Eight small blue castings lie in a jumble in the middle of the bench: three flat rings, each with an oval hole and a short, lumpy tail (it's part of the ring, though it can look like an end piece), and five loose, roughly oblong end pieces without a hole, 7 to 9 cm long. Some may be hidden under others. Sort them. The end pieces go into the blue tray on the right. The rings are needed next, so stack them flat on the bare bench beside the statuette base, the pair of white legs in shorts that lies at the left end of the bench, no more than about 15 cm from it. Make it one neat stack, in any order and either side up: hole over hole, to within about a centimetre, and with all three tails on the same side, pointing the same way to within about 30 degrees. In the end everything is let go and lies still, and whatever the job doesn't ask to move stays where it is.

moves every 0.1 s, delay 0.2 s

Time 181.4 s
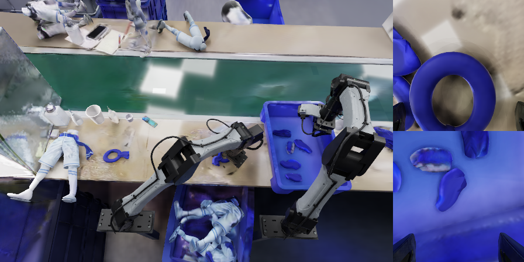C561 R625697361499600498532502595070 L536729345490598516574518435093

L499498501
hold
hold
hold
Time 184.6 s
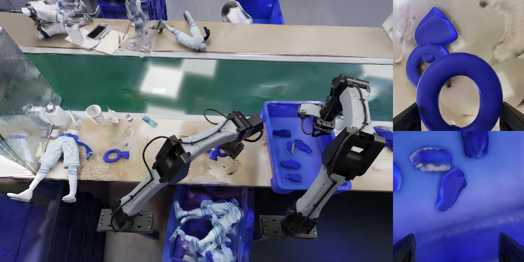C561 R625697361499600498532502595070 L532713345489598517573519434067

L501499501504462492490
L501500501505445489490
L500500500506437488490
L484500500504446490490
L469500501502457492490
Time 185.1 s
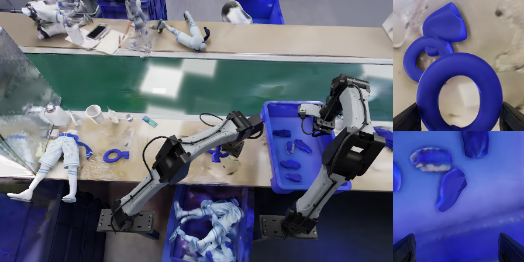C561 R625697361499600498532502595070 L532712345490598517594515469067

L467498502501470494490
L464497505501475495490
L463501503501477495490
L465504501499480497490
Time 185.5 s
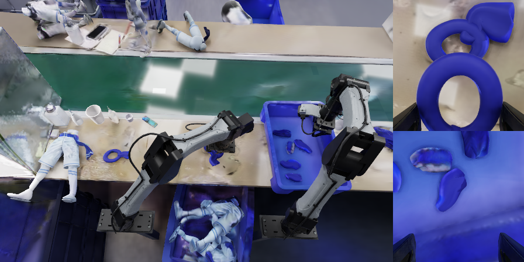C561 R625697361499600498532502595070 L521711345491598516600508505067

L464503501499480497490
L463503502500479496490
L466504501499481496490
L464503502499481496490
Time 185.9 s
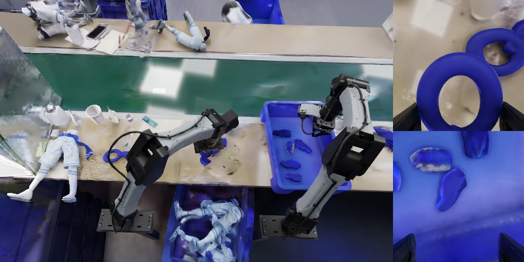C561 R625697361499600498532502595070 L508711345492599513597505525067

L463504501499480496490
L465505500499482498490
L465504501499481497490
L464505502499480497490
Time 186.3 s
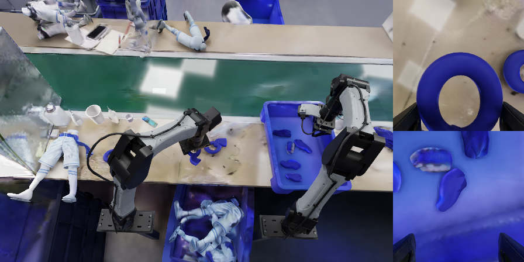C561 R625697361499600498532502595070 L495711345493599512590501543067

L466506501498482497490
L465505502499481497490
L463506501499481497490
L466506500498482498490
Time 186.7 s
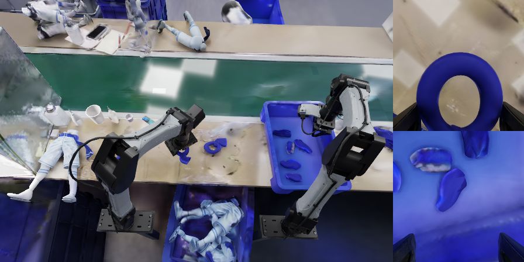C561 R625697361499600498532502595070 L483710345495599510581498559067

L465505501498482498490
L464506501498481497490
L466506501498482498490
L465506501498482498490
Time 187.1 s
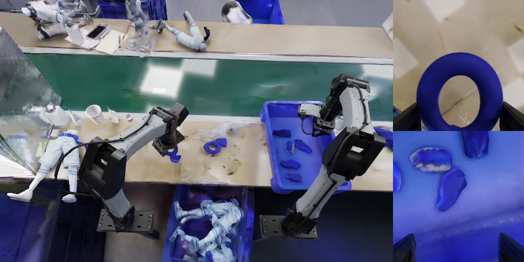C561 R625697361499600498532502595070 L470710345496600509567497574067

L464507500498482497490
L466507500497483498490
L466506501497483498490
L464506500497482498490
